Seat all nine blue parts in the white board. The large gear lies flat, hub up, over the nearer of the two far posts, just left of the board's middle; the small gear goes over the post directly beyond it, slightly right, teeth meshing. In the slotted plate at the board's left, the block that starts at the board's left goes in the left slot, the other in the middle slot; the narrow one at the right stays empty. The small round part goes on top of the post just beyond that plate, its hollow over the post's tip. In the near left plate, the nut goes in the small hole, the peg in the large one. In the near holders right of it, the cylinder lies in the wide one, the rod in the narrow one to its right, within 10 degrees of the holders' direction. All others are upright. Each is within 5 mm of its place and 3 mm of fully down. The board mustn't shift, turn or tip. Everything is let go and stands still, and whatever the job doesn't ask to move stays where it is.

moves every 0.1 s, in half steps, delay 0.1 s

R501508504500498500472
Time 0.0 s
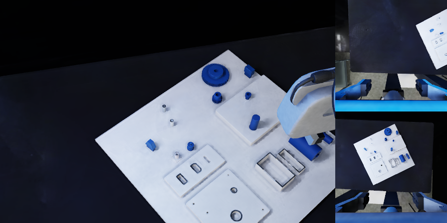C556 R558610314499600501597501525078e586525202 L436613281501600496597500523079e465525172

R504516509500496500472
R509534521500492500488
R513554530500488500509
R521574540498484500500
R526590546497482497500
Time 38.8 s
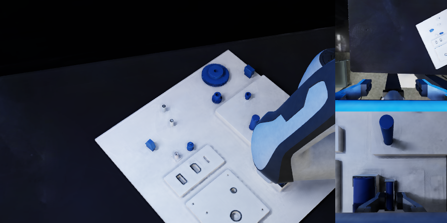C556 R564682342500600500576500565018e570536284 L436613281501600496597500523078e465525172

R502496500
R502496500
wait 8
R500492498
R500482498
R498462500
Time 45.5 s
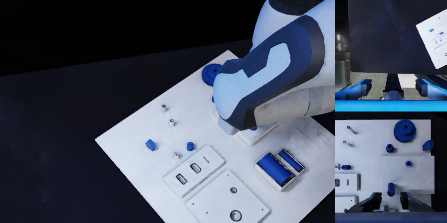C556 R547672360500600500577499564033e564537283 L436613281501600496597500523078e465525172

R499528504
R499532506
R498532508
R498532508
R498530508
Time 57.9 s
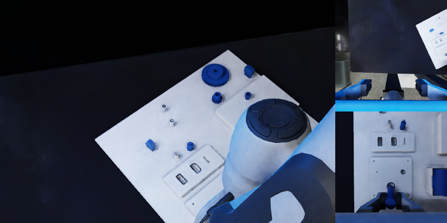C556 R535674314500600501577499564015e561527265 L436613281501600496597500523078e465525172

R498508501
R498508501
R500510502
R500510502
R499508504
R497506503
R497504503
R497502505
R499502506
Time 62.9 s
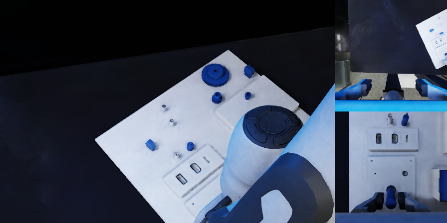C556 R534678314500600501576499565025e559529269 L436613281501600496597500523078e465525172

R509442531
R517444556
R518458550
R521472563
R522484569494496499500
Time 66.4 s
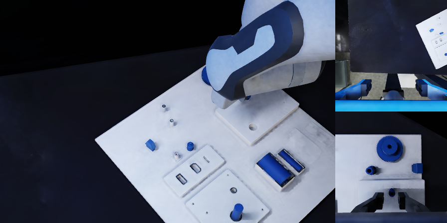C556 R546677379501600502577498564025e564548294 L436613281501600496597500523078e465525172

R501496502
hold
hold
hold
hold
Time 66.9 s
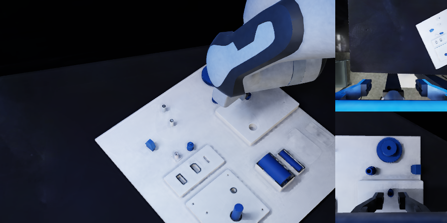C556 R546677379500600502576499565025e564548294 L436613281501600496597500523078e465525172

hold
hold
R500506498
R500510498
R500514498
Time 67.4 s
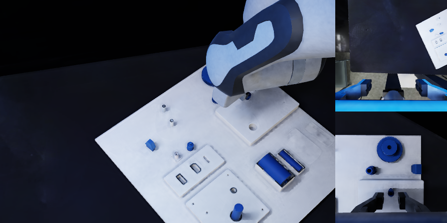C556 R546677379500600501576499565025e564548295 L436613281501600496597500523078e465525172

R500518500
R500518502
R499516504
R499514504
R499512506
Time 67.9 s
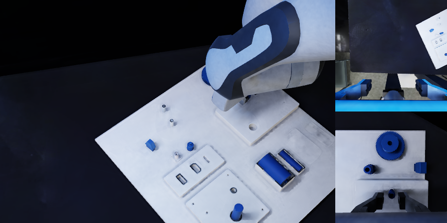C556 R546680378500600499576500565025e564549296 L436613281501600496597500523078e465525172

R499510506
R499510506
R499506506
R499504506
R499504506
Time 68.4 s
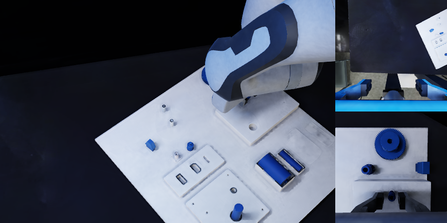C556 R546681378501600499576500565025e563550296 L436613281501600496597500523078e465525172

R499502504
R499502504
hold
hold
hold
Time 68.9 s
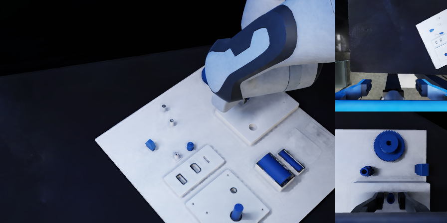C556 R546681379500600500576500565025e563550297 L436613281501600496597500523078e465525172

hold
hold
hold
R501500496500502500475
R501500496500502500475
R501500496500502500489
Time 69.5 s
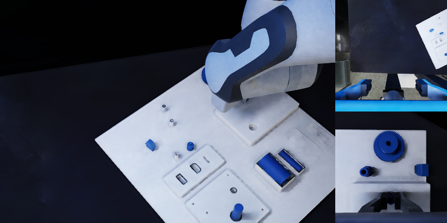C556 R546682379500600501576499565011e563550297 L436613281501600496597500523078e465525172

R501500496498500500489
R501500496498500500489
R501498494
R502498492
R502496492496500499490
R502494490
R502490490
R502488490
R502484490
R502480492
R502476492
R501472494
R502464492
R502458492
R498450475
R494446457
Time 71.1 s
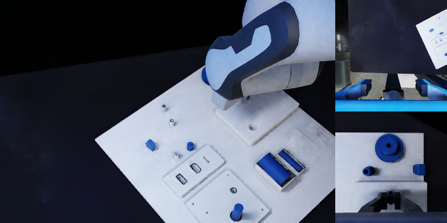C556 R546680379500600501576499565011e564549296 L436613281501600496597500523078e465525172

R487452431
R482460409
R484468416
R485474414
R485478412
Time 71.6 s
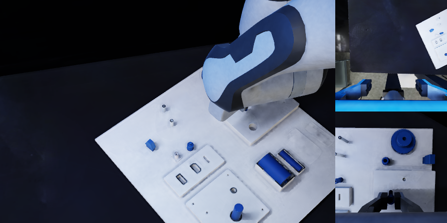C556 R543675368500600499575501566011e563542289 L436613281501600496597500523078e465525172

R483480405
R480482400
R478480398504504501490
R478480398
R478478398
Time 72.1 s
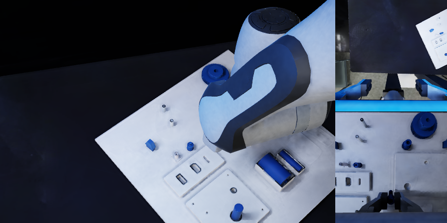C556 R540675352501600498575501566011e562536282 L436613281501600496597500523078e465525172

R478478400
R478478414
R480480425
R483482438
R485484447
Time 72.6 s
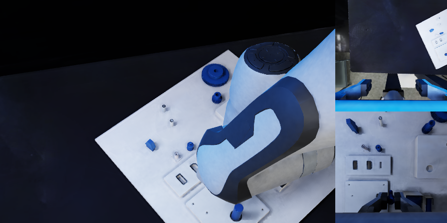C556 R537675335501600499576500565011e561532275 L436613281501600496597500523078e465525172

R486486459
R487492470
R486496480
R487500484
R488504489
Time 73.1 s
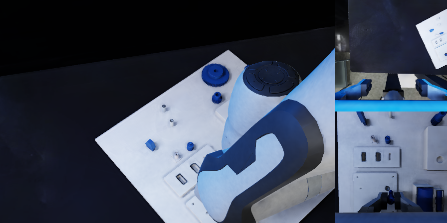C556 R536675328500600499576500565011e560530272 L436613281501600496597500523078e465525172

R487502493
R488506497
R488512499
R487512501
R487510503
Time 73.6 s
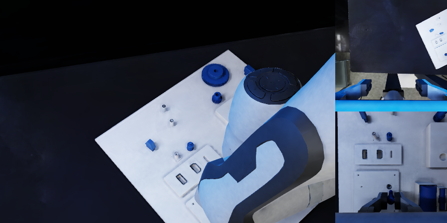C556 R536676327500600499576500565011e560530272 L436613281501600496597500523078e465525172

R487508503
R486504505
R486502505
R486502505
R488502505
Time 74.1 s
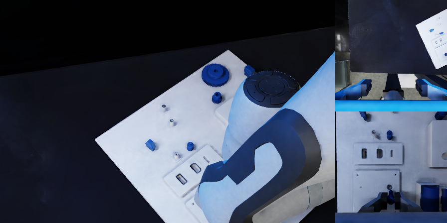C556 R535677326500600500576500565011e560531273 L436613281501600496597500523078e465525172

R492502506
R496502507
R500502506
R503502505
hold
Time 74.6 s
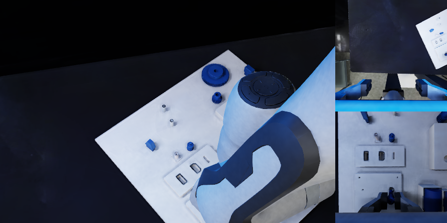C556 R534677327500600500576500565011e559531273 L436613281501600496597500523078e465525172

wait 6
R500502500
R500504498
R500504498
R500506498
R498506500
R498504500
R498504500
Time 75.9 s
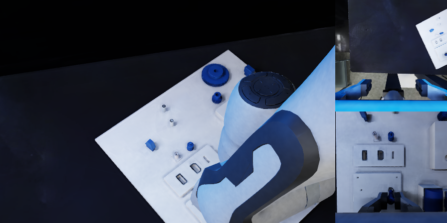C556 R534678327500600500576500564011e560532274 L436613281501600496597500523078e465525172

hold
R500504502
hold
hold
hold
R500502500
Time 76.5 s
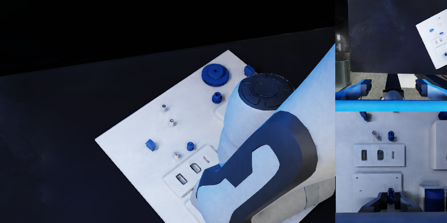C556 R534679327500600500576500565011e559532274 L436613281501600496597500523078e465525172

hold
hold
hold
hold
R500502500
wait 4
R500502500
hold
hold
R500502500
hold
R500502502
hold
R500502500
R502504500
R502506500
R502506500
R500508500
R500508500
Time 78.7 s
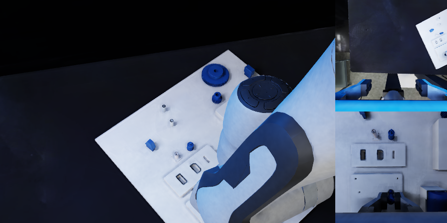C556 R534680327500600500576500565011e559533276 L436613281501600496597500523078e465525172

R500508500
R500506500
R500506500
R500506500
R500506500
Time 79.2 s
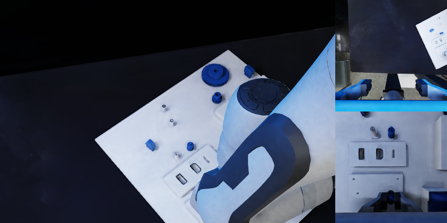C556 R534681327500600500576500565012e558534277 L436613281501600496597500523078e465525172

R500504500
hold
hold
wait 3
R500502500502500500514
R500502500502500500510
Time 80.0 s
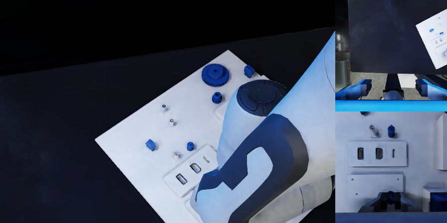C556 R534682327500600500576500565012e558534277 L436613281501600496597500523078e465525172

R500500500500500500509
hold
hold
hold
hold
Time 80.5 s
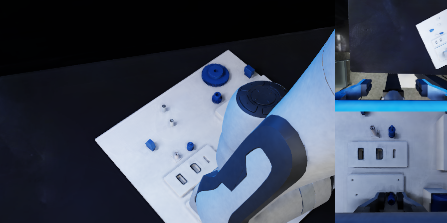C556 R534682327500600501576500565020e558534277 L436613281501600496597500523078e465525172

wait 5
R500490500
R500480500
R501458502
R502438507
R509428531
R515426553
R517440554
R523460566
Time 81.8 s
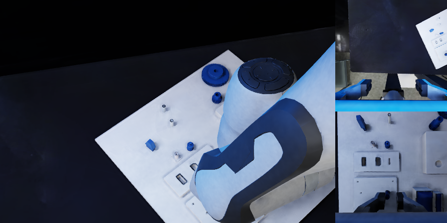C556 R534674332500600501577500564020e561531273 L436613281501600496597500523078e465525172

R523480574
R522490586
R516500568
R515508572498496500509
R513512578498496500509
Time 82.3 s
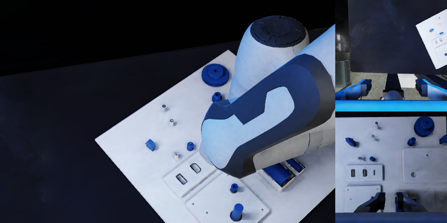C556 R538668345500600502577499563021e564531274 L436613281501600496597500523078e465525172

R514512590498496500506
R510512573
R513512578
R512512582
R516512593
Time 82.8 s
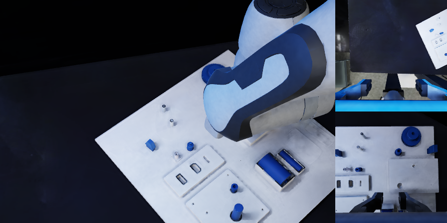C556 R541668358501600502577498563028e564535280 L436613281501600496597500523078e465525172

R510512575
R511512579
R510514583
R513512594
R510512575
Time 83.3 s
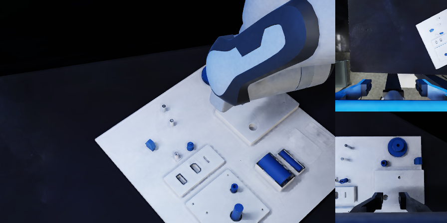C556 R544668372501600502577498563028e564540287 L436613281501600496597500523078e465525172

R511514579
R510514583
R508512582497496503500
R509518581
R507524572
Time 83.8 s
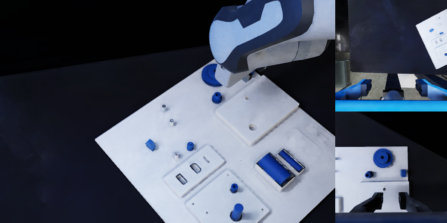C556 R547668385502600502577498564028e565546293 L436613281501600496597500523078e465525172

R503526563
R498526549
R495528536
R495528528
R495528519
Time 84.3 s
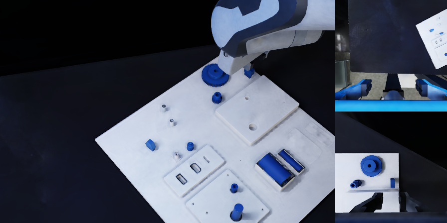C556 R550671395502600502577497564028e566553299 L436613281501600496597500523078e465525172

R496528517
R494524515
R495524513
R493524511
R494520507
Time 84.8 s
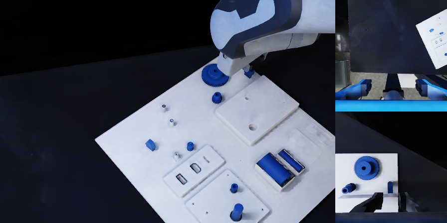C556 R550675397502600501577498564028e565556301 L436613281501600496597500523078e465525172

R494516507
R494512507
R494508507
R492506506
R492506506
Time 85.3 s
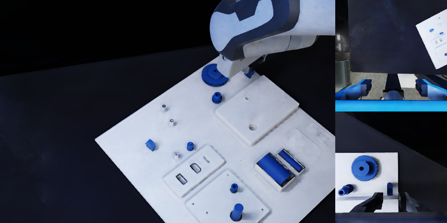C556 R550677397502600501577498564028e565557302 L436613281501600496597500523078e465525172

R493506504
R493506502
R496504501
hold
hold
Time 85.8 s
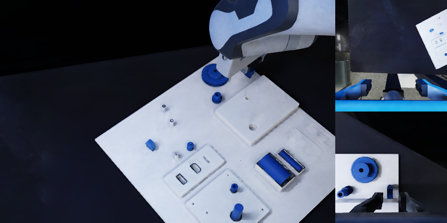C556 R549677398500600501576499565028e565558302 L436613281501600496597500523078e465525172

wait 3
R499504496
R499508496
R499512496
R499516496
R500516498
R500516500
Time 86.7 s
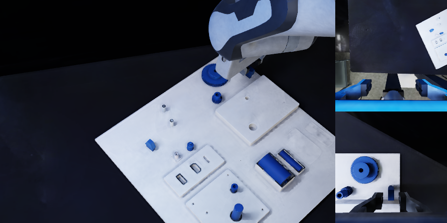C556 R549679398500600500576500565028e566559303 L436613281501600496597500523078e465525172

R500516502
R500514502
R499514504
R499512506
R499510506
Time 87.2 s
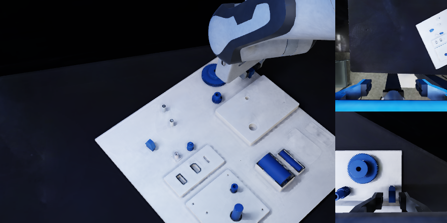C556 R549681397500600499576501565028e565560303 L436613281501600496597500523078e465525172

R499508506
R499506506
R500506506
R500504506
R500504506
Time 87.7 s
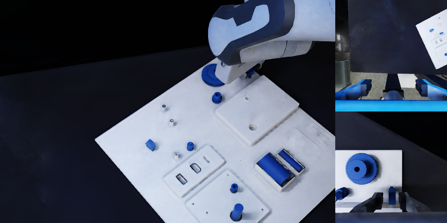C556 R549682397500600499576501565028e565561304 L436613281501600496597500523078e465525172

R499504504
hold
hold
hold
hold
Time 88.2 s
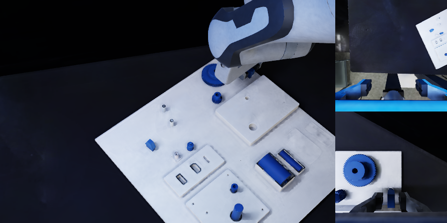C556 R549683398500600501576500565028e565561304 L436613281501600496597500523078e465525172

hold
R500498498500498500472
R500498498500498500472
R500498498500498500487
R500498498498498500489
R500498498498498500489
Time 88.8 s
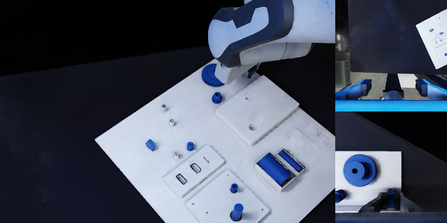C556 R549683398500600501576500565011e565561304 L436613281501600496597500523078e465525172

R500498498498498500489
R500490498
R500482498
R498464491
R494448484
R482442456
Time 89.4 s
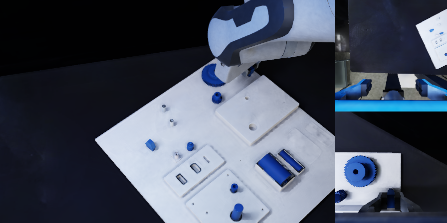C556 R548681398499600502576499566011e565561304 L436613281501600496597500523078e465525172

R471442429
R475456426
R471468412
R469478403499506496490
R467484401501508496490
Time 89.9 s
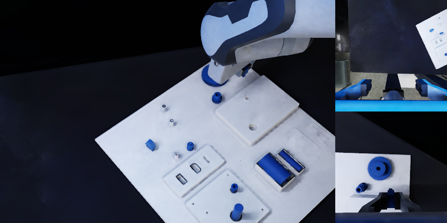C556 R544675393499600500574501568011e564554300 L436613281501600496597500523078e465525172

R462486396501508496490
R463486394501506496490
R465484394501506496490
R465482394501506496490
R465482392503506497490
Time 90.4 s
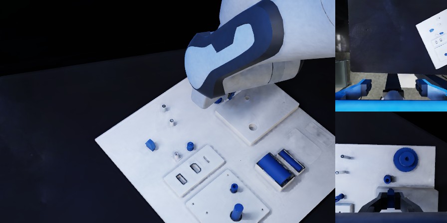C556 R534676376499600500574501567011e560547293 L436613281501600496597500523078e465525172

R466482397503506497490
R467482395503506497490
R467482395503506497490
R470482400503506497490
R470482400503506497490
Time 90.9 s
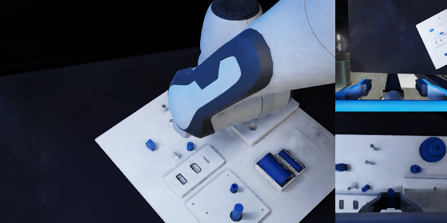C556 R526675360499600500574501567011e557541286 L436613281501600496597500523078e465525172

R471484404503506497490
R477484418502506499490
R483486428502506499490
R489488437502506499490
R491490446503506497490
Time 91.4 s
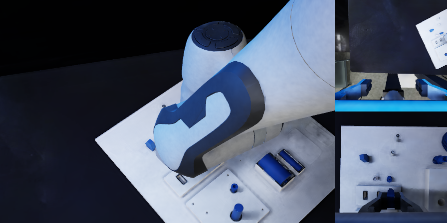C556 R519675346499600499575501567011e555538280 L436613281501600496597500523078e465525172

R493490455503506497490
R497496464503506497490
R501500471503504497490
R504504476503504497490
R505508481502504499490
